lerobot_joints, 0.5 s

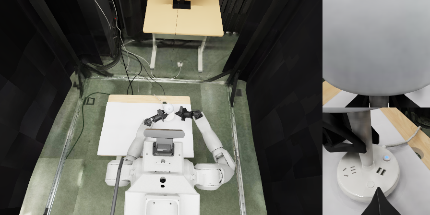R joints -12 -36 28 88 -15 -12 52, 568 -114 78, 27 84 -47, 95 -31 -1, 0. L joints 1 9 -19 -86 9 -6 39, 572 -48 111, 54 -84 2, -84 -54 -1, 23. Camera -96 13 1485, 46 0 -89, 3 -100 1
{"right_j1.pos": -11.9, "right_j2.pos": -35.7, "right_j3.pos": 28.1, "right_j4.pos": 88.3, "right_j5.pos": -15.2, "right_j6.pos": -11.8, "right_j7.pos": 51.5, "right_grip.pos": 0, "left_j1.pos": 1.4, "left_j2.pos": 8.9, "left_j3.pos": -19.3, "left_j4.pos": -86.3, "left_j5.pos": 8.9, "left_j6.pos": -6.4, "left_j7.pos": 38.7, "left_grip.pos": 25}

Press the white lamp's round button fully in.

{"right_j1.pos": -12.0, "right_j2.pos": -35.4, "right_j3.pos": 28.2, "right_j4.pos": 88.3, "right_j5.pos": -15.4, "right_j6.pos": -11.2, "right_j7.pos": 51.4, "right_grip.pos": 0, "left_j1.pos": 1.5, "left_j2.pos": 8.8, "left_j3.pos": -19.3, "left_j4.pos": -86.2, "left_j5.pos": 8.9, "left_j6.pos": -6.4, "left_j7.pos": 38.6, "left_grip.pos": 0}
